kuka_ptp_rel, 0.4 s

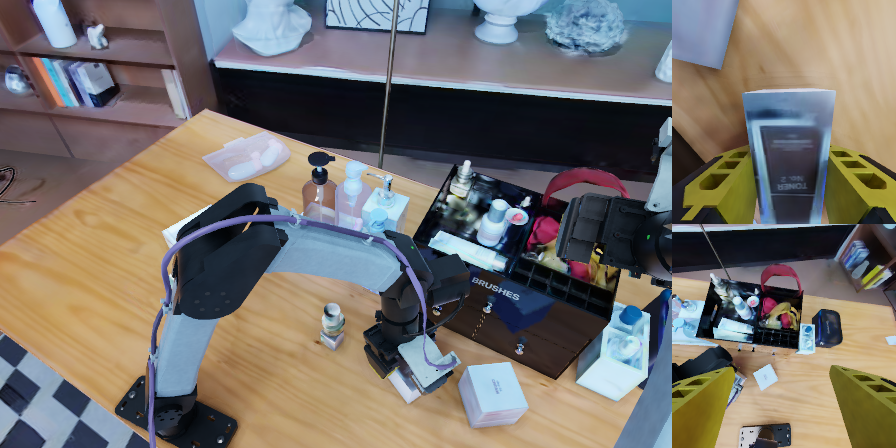R joints -12 73 110 -84 -5 -12, 261 -273 386, 68 -6 -73, 0 -100 7, 93. L joints -50 115 81 -53 10 74, 225 -77 31, -9 -15 -98, -83 56 -1, 49. Camera -110 -101 705, 63 27 -72, 40 -92 0

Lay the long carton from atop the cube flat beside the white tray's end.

R: PTP_REL {A1 0.00, A2 -0.06, A3 -0.12, A4 0.11, A5 0.01, A6 0.00}
R: GRIP(93.0)
L: PTP_REL {A1 0.01, A2 -2.47, A3 0.18, A4 -0.93, A5 -0.22, A6 -1.84}
L: GRIP(6.8)
